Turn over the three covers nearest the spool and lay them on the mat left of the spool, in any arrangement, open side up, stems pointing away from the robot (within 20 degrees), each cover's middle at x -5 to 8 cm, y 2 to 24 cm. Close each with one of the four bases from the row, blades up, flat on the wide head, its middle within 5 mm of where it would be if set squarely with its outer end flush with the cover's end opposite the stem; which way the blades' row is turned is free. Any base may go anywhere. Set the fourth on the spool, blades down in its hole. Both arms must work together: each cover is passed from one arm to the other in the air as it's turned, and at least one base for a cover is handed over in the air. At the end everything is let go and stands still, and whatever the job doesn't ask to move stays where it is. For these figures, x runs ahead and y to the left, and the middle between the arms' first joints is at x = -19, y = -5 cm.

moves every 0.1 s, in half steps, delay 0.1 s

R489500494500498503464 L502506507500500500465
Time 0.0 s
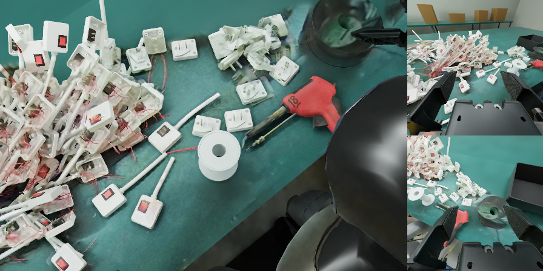C570 R563650353426559533545507589083e599644307 L466645259478524595598507521082e512654216

R478498489502496504464 L506514515500500500465
R469498484504494505477 L509518522500500500478
R474496488505494504495 L508512519e518492489
R475496486504494505500 L508508519e518488483
R472496487504494505500e501500498 L512506524502506504500
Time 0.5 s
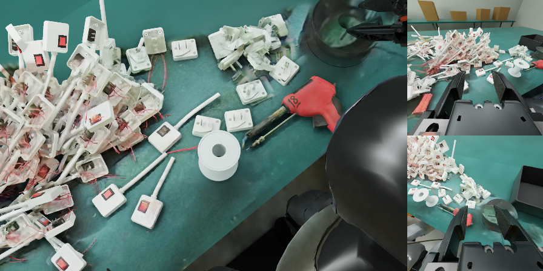C570 R559650351423556531542508590047e598645307 L467648261476525594597505523048e514654216

R468496483502492507500e498502499 L510508527504504505500
R466496479502490507500 L511510526
R471494486505494506500 L509510522
R469496484505492506500 L509510522e510498497
R469496484504490508500 L510510523e510498497
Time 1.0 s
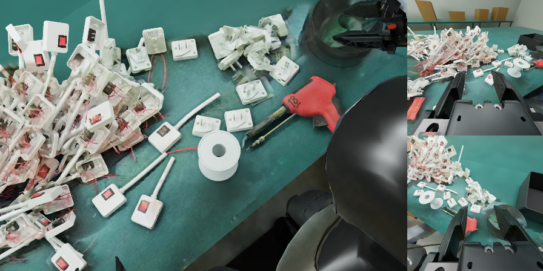C570 R553650348420552528538508592047e596647306 L468652265477524594597505522048e517654216

R466496482504488508500 L512512524
R466494482506488509500 L512508527500504503500
R469494484506490509500 L512510521
R469496484506488509500 L510510523495506504500
R468494483507488510500 L510512523494508505500
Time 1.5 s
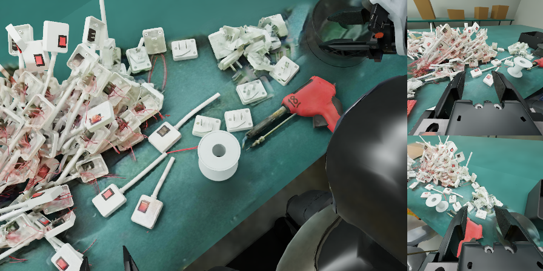C570 R547650345415546524531508595047e593650305 L470655269478525594598505521048e519654216

R464494481507486510500 L512512524491510506500
R463494480509486512500e493508490 L511512526492510507500
R469494484508486509500e499504492 L509508522494510505500
R469494482506484512500 L509508522491510506500
R469494482505484514500 L510510523489512504500
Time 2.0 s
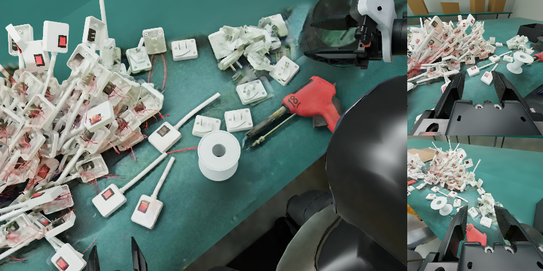C570 R541650343410539519523506597047e591652303 L472659273483531593598507516048e518654217

R466496479506484515500 L511514526488512503500
R466496479508484513500 L512514527488514506500
R474496485506488509500 L508508519492510504500
R475498486502486507500 L508508519489510504500
R472498484501484506500 L509510522486512505500
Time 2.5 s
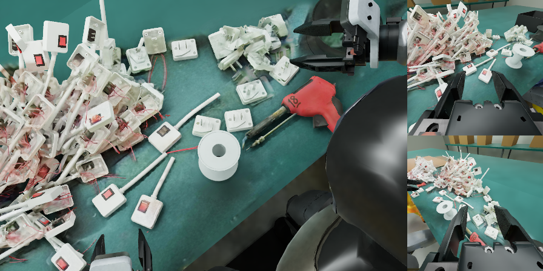C570 R534649340405531511513504599047e589654301 L474663276489539591599509508048e515654216

R467496480500480507500 L511514526484516505500
R470496480500482507500 L510512523486514505500
R468496479493480502500 L512512521484516505500
R465496476487478498500 L512514521479518504500e456488495
R465496476482474491500 L510514523478520506500
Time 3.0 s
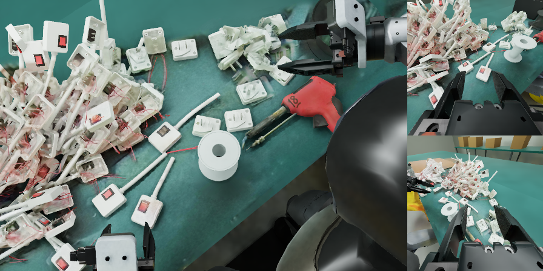C570 R528649338404528500502505600047e587654303 L476667279498550586599511496048e509653216

R476500479485482494500e494484535 L508510519485514504500
R476502479483480492500 L508510519485514504500
R472500477482478491500 L507512518480516503500
R471498478480476490500 L508514519476520505500
R474502478480476490500 L508518516478518503500
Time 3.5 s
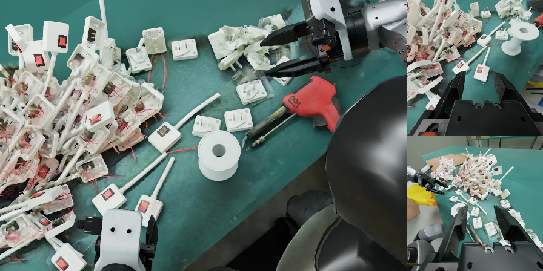C570 R523649334407533482487517598047e584650312 L477670283507563577598511482048e499651216

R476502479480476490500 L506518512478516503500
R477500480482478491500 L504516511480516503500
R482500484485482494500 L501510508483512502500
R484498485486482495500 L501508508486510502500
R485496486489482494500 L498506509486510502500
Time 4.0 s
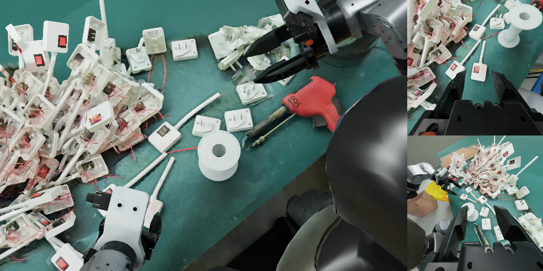C570 R518649331414536465475531592047e580646319 L479674284516574565594508468048e490648220

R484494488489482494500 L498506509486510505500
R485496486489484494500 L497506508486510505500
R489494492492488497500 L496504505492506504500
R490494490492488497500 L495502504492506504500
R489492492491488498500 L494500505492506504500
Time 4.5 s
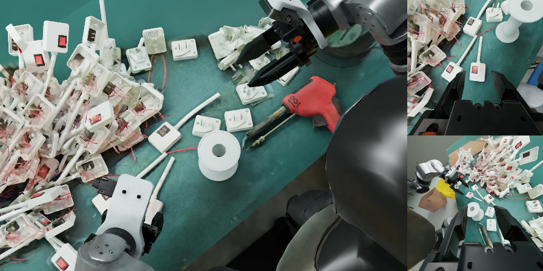C570 R516650329420537453468540586047e577643323 L480676285520580557592505461048e484646223

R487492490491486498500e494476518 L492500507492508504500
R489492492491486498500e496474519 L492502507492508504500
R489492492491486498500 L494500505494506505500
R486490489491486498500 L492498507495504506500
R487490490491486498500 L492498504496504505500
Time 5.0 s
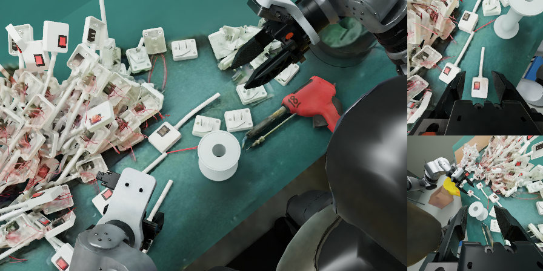C570 R514650328426537444463547580047e576639326 L480677285523584550589502455048e482644225

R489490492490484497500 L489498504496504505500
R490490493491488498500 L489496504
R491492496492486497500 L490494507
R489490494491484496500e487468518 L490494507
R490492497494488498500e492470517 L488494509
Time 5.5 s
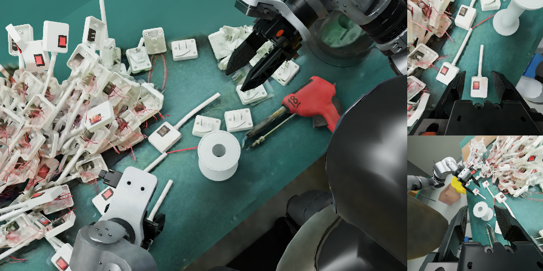C570 R513649327433535435458555572047e573636328 L481679284524585546588500453048e481643226

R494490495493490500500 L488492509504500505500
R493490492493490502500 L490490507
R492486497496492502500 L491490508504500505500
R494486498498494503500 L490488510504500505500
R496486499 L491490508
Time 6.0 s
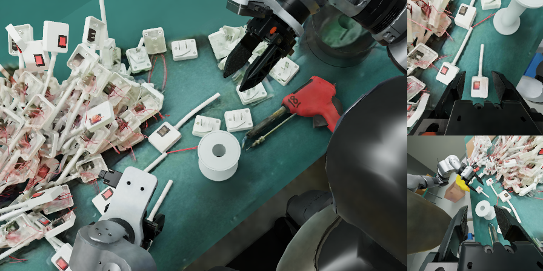C570 R512650326438533429456560567047e571632330 L480679285524586546588501453048e480643226

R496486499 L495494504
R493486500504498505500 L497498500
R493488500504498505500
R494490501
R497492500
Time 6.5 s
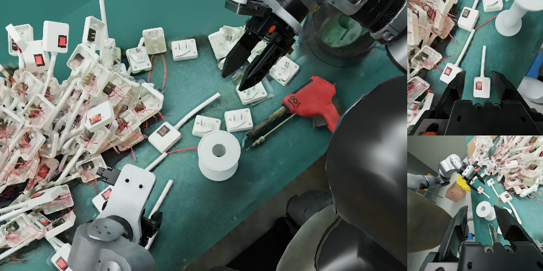C570 R512649326439533428454559566047e570631331 L479678285522586547588502453048e480643227

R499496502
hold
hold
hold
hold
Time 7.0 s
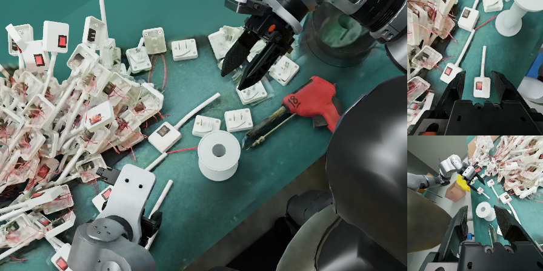C570 R512649326439533428453559566047e570631331 L479678285522586547588502453048e480643226

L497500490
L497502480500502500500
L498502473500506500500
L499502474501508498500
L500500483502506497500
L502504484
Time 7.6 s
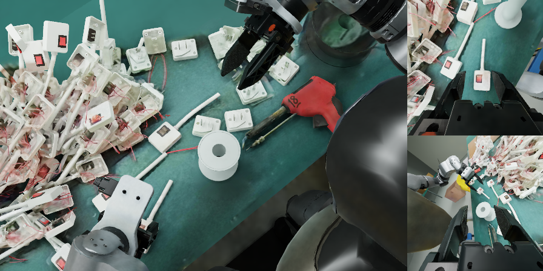C570 R512649326439533428453559566047e570631331 L478678281522586546587504451048e481642223

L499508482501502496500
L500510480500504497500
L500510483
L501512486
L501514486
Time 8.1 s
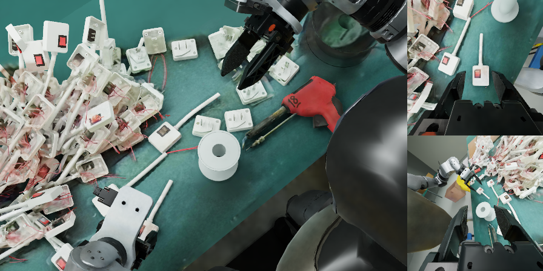C570 R512649326439533428453559566047e570631331 L478679278523586546586505448048e483642220

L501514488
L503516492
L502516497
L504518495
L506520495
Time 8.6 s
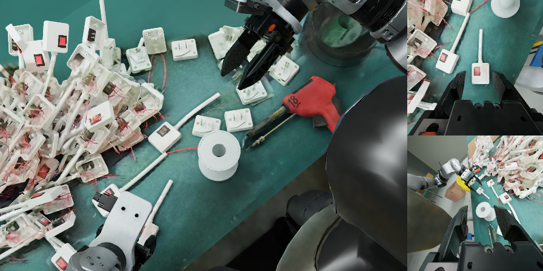C570 R512649326439533428453559566047e570631331 L477681277523585547585505448048e484642219

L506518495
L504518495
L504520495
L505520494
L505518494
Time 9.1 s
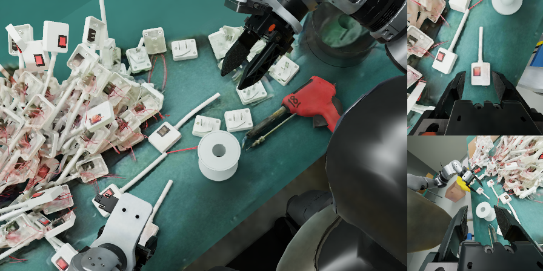C570 R512649326439533428453559566047e570631331 L477683277524585547585505448048e485643219

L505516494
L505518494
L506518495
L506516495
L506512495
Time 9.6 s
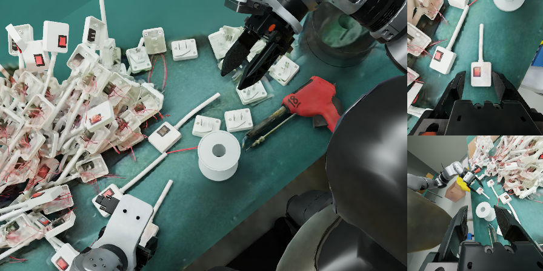C570 R512649326439533428453559566047e570631331 L477685277524585547585505448048e485643219

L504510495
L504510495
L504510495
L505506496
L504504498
